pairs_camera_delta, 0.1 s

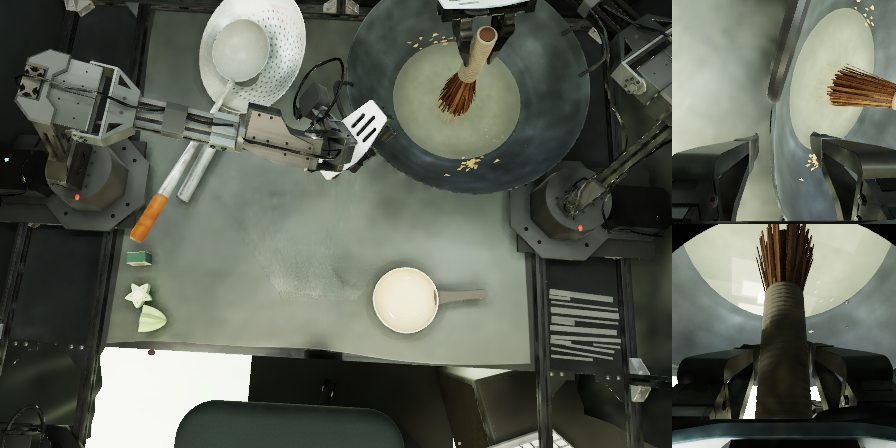R 242 -283 871, 6 65 76, 99 -14 5, 34. L 79 -146 915, 51 -21 83, 61 -60 -52, 42. Camera 1012, 1 -22 -98

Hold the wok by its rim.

R: position x=+3 y=+3 z=+1 rotation rx=+0.1 ry=+0.4 rz=-0.5 grip=+15 | L: position x=+2 y=-1 z=+7 rotation rx=+0.2 ry=-0.6 rz=-0.2 grip=+1
